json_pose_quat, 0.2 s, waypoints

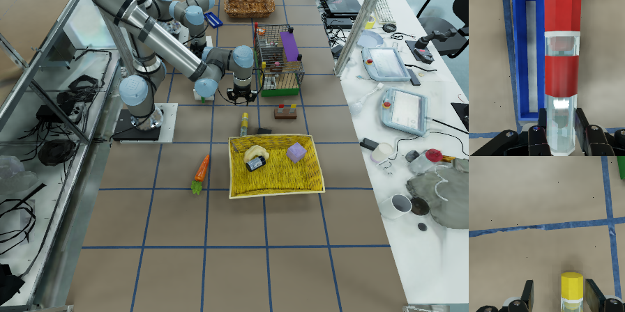R 461 -312 92, 1 14 -99, 100 -8 0, 54. L 254 -62 77, 1 0 -100, -100 5 -1, 30. Camera 428 -1120 979, 0 50 -87, 100 0 0
{"right": {"position": [0.461, -0.312, 0.092], "rotation": [0.050, -0.734, -0.675, -0.051], "gripper": 0.054}, "left": {"position": [0.254, -0.062, 0.077], "rotation": [0.001, -0.690, 0.724, -0.003], "gripper": 0.030}}

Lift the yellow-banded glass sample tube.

{"right": {"position": [0.470, -0.409, 0.085], "rotation": [0.011, -0.739, -0.674, -0.009]}, "left": {"position": [0.253, -0.070, 0.074], "rotation": [0.002, -0.691, 0.723, -0.004], "gripper": 0.000}}
